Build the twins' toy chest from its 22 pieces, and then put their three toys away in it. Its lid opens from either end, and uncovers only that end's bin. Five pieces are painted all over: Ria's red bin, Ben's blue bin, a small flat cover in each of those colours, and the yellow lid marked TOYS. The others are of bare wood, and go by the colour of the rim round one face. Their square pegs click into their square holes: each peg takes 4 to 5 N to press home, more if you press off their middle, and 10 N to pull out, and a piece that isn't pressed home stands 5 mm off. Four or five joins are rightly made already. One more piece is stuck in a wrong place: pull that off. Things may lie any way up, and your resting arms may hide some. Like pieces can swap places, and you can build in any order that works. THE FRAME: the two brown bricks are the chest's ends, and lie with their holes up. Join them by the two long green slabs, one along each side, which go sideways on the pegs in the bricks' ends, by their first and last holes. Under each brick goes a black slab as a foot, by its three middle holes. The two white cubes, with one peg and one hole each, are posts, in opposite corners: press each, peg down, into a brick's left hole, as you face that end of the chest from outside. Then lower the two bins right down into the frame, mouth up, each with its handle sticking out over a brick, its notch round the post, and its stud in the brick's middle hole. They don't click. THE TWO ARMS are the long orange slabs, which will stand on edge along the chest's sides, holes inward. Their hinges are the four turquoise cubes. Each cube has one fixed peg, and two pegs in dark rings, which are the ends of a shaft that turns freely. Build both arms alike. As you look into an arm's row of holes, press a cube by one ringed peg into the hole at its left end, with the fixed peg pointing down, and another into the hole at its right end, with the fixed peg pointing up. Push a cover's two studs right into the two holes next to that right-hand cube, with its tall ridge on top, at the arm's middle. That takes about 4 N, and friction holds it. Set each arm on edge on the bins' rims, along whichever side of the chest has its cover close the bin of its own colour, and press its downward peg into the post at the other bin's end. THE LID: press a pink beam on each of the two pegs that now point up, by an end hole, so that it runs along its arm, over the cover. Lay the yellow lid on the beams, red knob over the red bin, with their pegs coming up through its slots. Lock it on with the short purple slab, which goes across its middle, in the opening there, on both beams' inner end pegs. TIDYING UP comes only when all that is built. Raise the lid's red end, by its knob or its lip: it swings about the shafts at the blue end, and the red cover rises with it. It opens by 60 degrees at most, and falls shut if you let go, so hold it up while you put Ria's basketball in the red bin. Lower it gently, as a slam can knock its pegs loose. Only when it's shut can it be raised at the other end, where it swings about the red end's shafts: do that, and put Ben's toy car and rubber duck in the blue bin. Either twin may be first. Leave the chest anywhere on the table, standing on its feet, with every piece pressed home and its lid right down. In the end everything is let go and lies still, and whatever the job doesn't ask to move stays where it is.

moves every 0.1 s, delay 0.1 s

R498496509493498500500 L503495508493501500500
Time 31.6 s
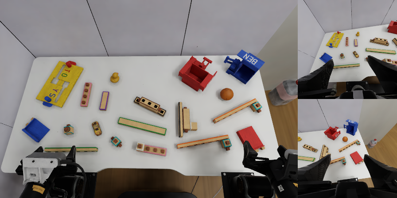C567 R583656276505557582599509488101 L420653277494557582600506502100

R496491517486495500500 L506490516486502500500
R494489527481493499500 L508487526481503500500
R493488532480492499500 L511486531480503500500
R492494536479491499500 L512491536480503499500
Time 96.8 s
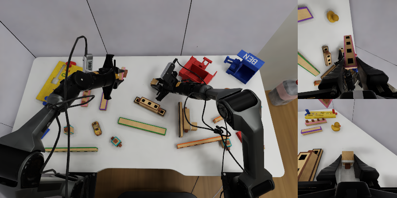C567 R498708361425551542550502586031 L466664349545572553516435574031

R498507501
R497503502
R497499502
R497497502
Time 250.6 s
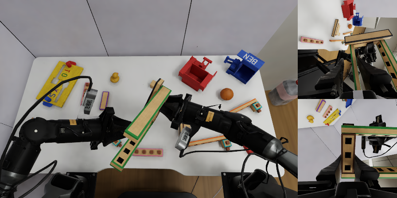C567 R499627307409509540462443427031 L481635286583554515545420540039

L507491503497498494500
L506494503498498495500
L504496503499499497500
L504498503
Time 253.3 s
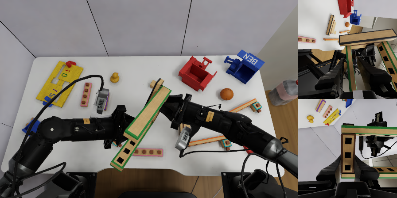C567 R499627307409509540462443427031 L489636288586550515540419542039

L507509501
L507509501
L505507500
L502505499499500500462
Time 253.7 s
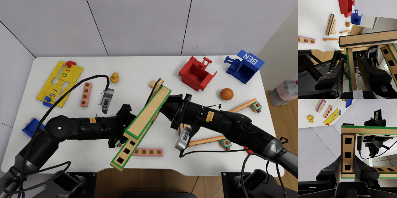C567 R499627307409509540462443427031 L492639289585550514540419543039

L500504499499500501462
L499504499499500501478
L499504499499500501486
L499504499499500501486
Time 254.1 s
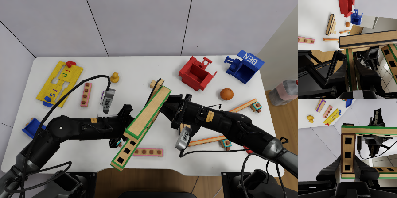C567 R499627307409510540462443427031 L493639289585550514540419543015

L499504499499500501486
L499504499
L499504499
L499504499
L499504499
L499504499
L499503499
L499503499
L499503499
L499503499
L499503499
L499503499
L499503499
L499503499
L500502500
L500502500
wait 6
R500499500500500500524
R500499500500500500524
R500499500500500500520
L501493500
L501493500
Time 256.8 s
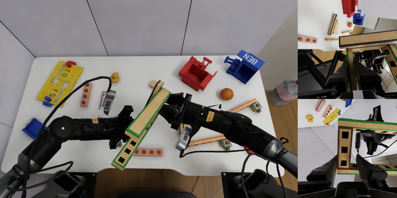C567 R499626306409509539463443427054 L492642288584552513541421545015

L501493500
L501493500
R513500495 L503496511498498499490
R527499489 L506498521494495500490
R525499488 L505497520494495499490
R517499481494498503500 L505499531491491499490
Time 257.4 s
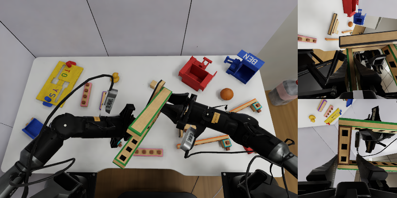C567 R504626306410510542461443428054 L493642290584553511543423547015

R510497474489497507500 L504503543488486500490
R506494474490497509500 L503501546489484500490
R501492473489496510500 L500505558487478500490
R496488471489495512500 L497510572485471500490
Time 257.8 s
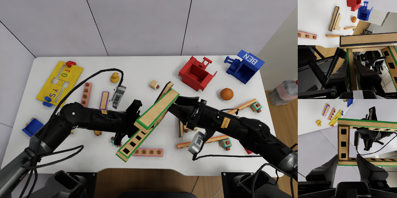C567 R511628306413513547457434438055 L497643290583555500548428551015

R493485470490494513500 L495510577487469501490
R489482468494490512500 L491508574491468501490
R487476465494489515500 L488512584491464502490
R484475463497486515500 L487511581494464502490
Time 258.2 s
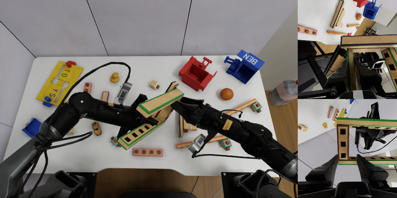C567 R515631308418517555453426452056 L499645292582556491550436559016

R482474462499485514500 L486510579496465501490
R488480472496490513500 L489511568495472501490
R500497493491500507500 L498499536497488499490
R505502502487505506500 L501501534493491498490
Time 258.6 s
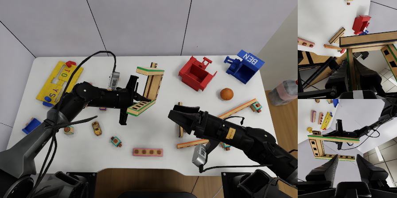C567 R510621297409503542473419448055 L494654315577562514529446579015

R508504506484508506500 L499505539492489498490
R508507507485508505500 L497505539493490498490
R510508509484509505500 L496507539492489498490
R511508511484509505500 L496508540492489498490
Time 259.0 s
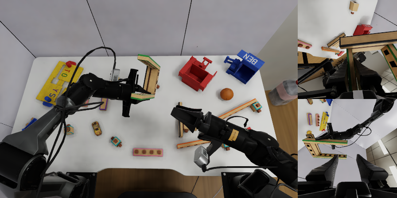C567 R512619298411501546478411460055 L493661324575564514521457588015

R511509511484509505500 L496507537492490498490
R511509511484510505500 L494509537492490498490
R512509512485510505500 L493510537492489498490
R512509512485510505500 L493510534493490498490
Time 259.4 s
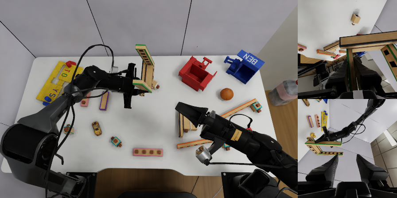C567 R515619300415502553482405475055 L491669335573567514511469594015

R513509513485510505500 L491512534492490498490
R514509513485510505500 L490514535492490498490
R514508513486510505500 L489514534492490498490
R514508513486511505500 L488515532492489498490
